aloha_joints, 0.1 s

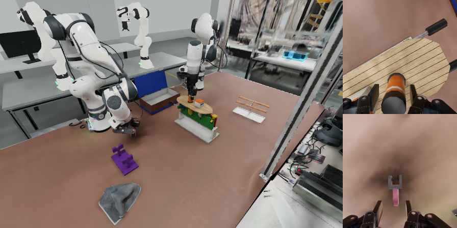R joints 31 -8 -22 -163 28 133 29, 245 -399 87, -38 34 -86, -66 -75 -1, 39. L joints -46 20 -10 -97 4 118 59, 389 5 243, 0 -1 -100, -90 44 -1, 50. Camera 1050 -716 775, -63 52 -58, 64 77 0
[-0.805, 0.351, -0.166, -1.699, 0.066, 2.064, 1.036, 0.59, 0.549, -0.145, -0.383, -2.848, 0.494, 2.324, 0.498, 0.46]

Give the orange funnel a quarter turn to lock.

[-0.806, 0.349, -0.166, -1.700, 0.064, 2.058, 1.037, 0.55, 0.549, -0.145, -0.383, -2.848, 0.494, 2.324, 0.498, 0.47]
